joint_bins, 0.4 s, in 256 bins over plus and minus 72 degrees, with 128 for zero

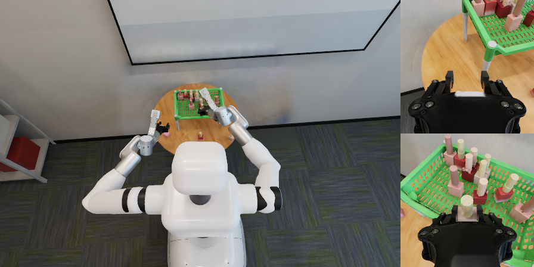R joints 46 17 -43 -87 52 57 -17, 588 -13 203, 65 38 -65, 53 -85 2, 29. L joints -11 53 28 -116 -63 34 27, 497 212 185, 80 -19 -56, -23 -97 0, 38. Camera -194 -13 1340, 48 1 -88, -1 -100 -2

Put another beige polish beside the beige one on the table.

107 118 141 108 144 131 75 0 128 128 128 128 128 128 128 134
